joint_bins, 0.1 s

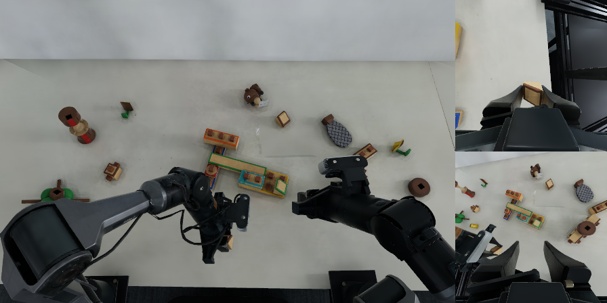R joints 30 53 -41 6 51 21, 192 -168 216, 43 32 -85, 17 -95 -27, 44. L joints -49 100 -53 -34 51 69, 123 12 83, -32 -30 -90, -95 12 29, 31. Camera 2 2 849, 42 1 -91, 1 -100 0

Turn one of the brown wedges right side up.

128 128 128 128 128 127 115 122 131 123 147 126 140 0
